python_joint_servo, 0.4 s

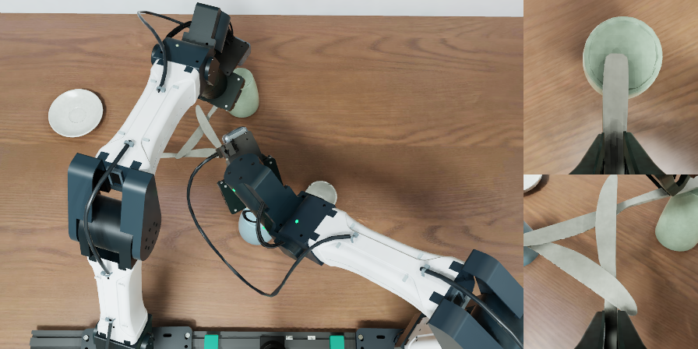R joints 53 93 56 -2 16 15, 313 78 149, 67 42 -61, 50 -86 -4, 10. L joints -17 121 105 -52 5 10, 475 101 126, 33 -18 -93, -46 -89 1, 13. Camera 28 35 899, 34 -1 -94, 0 -100 1
right.servo_j([0.920, 1.630, 0.981, -0.030, 0.272, 0.270])
right.gripper.move(0.010)
left.servo_j([-0.300, 2.114, 1.830, -0.906, 0.087, 0.182])
left.gripper.move(0.013)

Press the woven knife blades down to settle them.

right.servo_j([0.927, 1.648, 0.926, 0.053, 0.289, 0.258])
right.gripper.move(0.000)
left.servo_j([-0.293, 2.056, 1.746, -0.847, 0.110, 0.179])
left.gripper.move(0.000)
